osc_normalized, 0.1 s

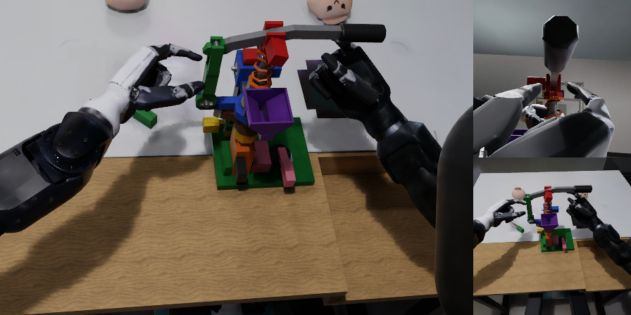R 514 -41 322, -5 79 62, 100 2 6, 29, tips -4 95 168, -4 143 185, -16 93 120, -33 96 122, -55 97 120. L 506 130 274, 6 -99 -15, 100 6 6, 38, tips 0 108 159, -1 168 168, 8 104 106, 27 105 107, 46 109 110. Camera 3 195 849, 53 -16 -83, -9 -99 13

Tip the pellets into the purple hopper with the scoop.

[-0.019, -0.090, -0.021, 0.002, 0.001, -0.005, 0.19, 0.000, 0.000, 0.000, 0.000, 0.000, 0.000, 0.000, 0.000, 0.000, 0.000, 0.000, 0.000, 0.000, 0.000, 0.000, 0.007, -0.001, -0.007, 0.077, -0.032, -0.039, 0.02, 0.000, 0.000, 0.000, 0.000, 0.000, 0.000, 0.000, 0.000, 0.000, 0.000, 0.000, 0.000, 0.000, 0.000, 0.000]
